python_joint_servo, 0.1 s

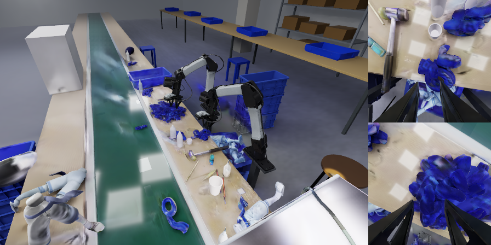R joints -9 88 62 -52 -10 -37, 310 -330 108, 23 14 -96, 48 -88 -1, 57. L joints -66 110 86 -65 -20 -75, 199 2 105, 32 12 -94, 17 -98 -7, 39. Camera 727 929 878, -30 -76 -57, -93 37 -1
right.servo_j([-0.160, 1.539, 1.090, -0.908, -0.178, -0.643])
right.gripper.move(0.057)
left.servo_j([-1.150, 1.914, 1.501, -1.134, -0.343, -1.303])
left.gripper.move(0.039)

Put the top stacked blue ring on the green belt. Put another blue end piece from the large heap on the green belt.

right.servo_j([-0.200, 1.451, 1.036, -0.940, -0.200, -0.724])
right.gripper.move(0.058)
left.servo_j([-1.233, 1.997, 1.601, -1.198, -0.376, -1.621])
left.gripper.move(0.040)
